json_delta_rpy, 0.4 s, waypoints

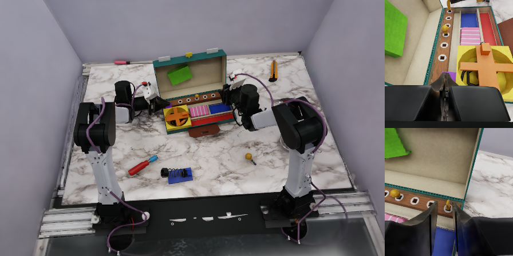R 501 -118 78, 89 41 -19, 41 -91 -1, 25. L 458 135 61, 25 -96 -15, -97 -25 -8, 0. Camera -127 40 890, 48 -1 -88, -5 -100 -2

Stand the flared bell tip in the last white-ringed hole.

{"right": {"position": {"x": 3.8, "y": -2.6, "z": 9.3}, "rotation": {"roll": 0.4, "pitch": -1.8, "yaw": -0.5}, "grip": 0.26}, "left": {"position": {"x": -5.0, "y": 0.5, "z": -14.2}, "rotation": {"roll": 0.5, "pitch": 4.5, "yaw": 1.0}}}
